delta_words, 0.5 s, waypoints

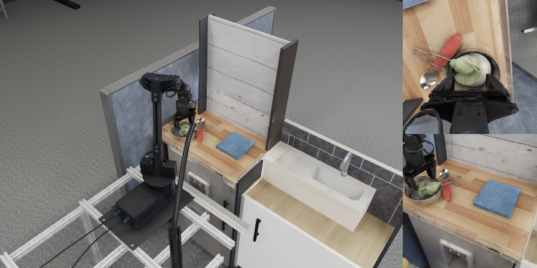R -63 849 1078, 0 100 2, -82 1 -57, 56. Camera 902, 0 64 77, 100 0 0

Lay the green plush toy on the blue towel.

R right 1 down 4 near 1 tipaway 0
